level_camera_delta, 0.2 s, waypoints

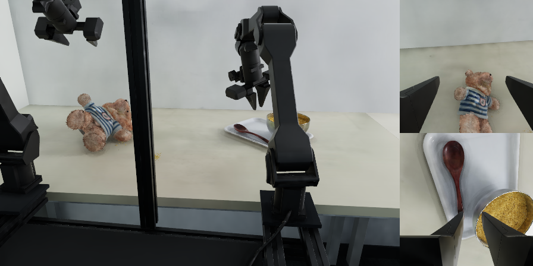R 186 299 1003, 21 97 11, 84 -24 48, 23. L -357 104 999, 11 64 76, 99 1 -16, 86. Camera 418, 0 37 93, 100 0 0

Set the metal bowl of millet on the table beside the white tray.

R532490481495514503499 L500500500500500500500
